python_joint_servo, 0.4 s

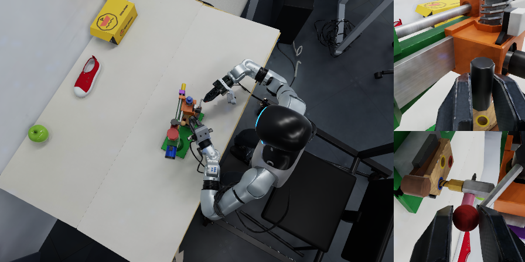R joints -32 -43 3 15 -41 -64 24, 305 -91 108, 39 86 -32, 14 29 95, 17. L joints -39 57 -56 -31 -50 1 34, 312 20 145, 81 -58 -7, -58 -81 -3, 15. Camera 156 274 1159, 11 -21 -97, -88 -47 0
right.servo_j([-0.551, -0.751, 0.044, 0.269, -0.713, -1.120, 0.422])
right.gripper.move(0.017)
left.servo_j([-0.677, 0.987, -0.979, -0.544, -0.876, 0.010, 0.594])
left.gripper.move(0.015)

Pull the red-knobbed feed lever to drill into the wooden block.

right.servo_j([-0.586, -0.861, 0.075, 0.216, -0.472, -1.063, 0.567])
right.gripper.move(0.015)
left.servo_j([-0.678, 0.986, -0.979, -0.544, -0.876, 0.010, 0.594])
left.gripper.move(0.012)
